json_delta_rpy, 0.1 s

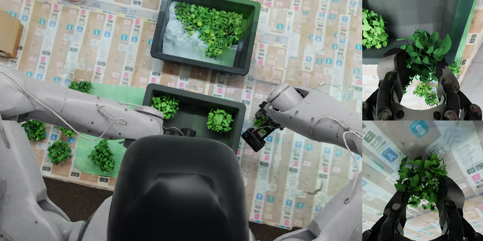R 374 -262 42, 0 0 -100, 67 74 0, 43. L 251 92 142, 2 0 -100, -99 12 -2, 39. Camera 136 -7 1276, 16 2 -99, 11 -99 0

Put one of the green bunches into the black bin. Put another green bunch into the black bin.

{"right": {"position": {"x": -0.2, "y": 1.0, "z": 0.2}, "grip": 0.00}, "left": {"position": {"x": 0.4, "y": -0.7, "z": -19.9}, "rotation": {"roll": 0.1, "pitch": -0.1, "yaw": 0.0}, "grip": 0.00}}
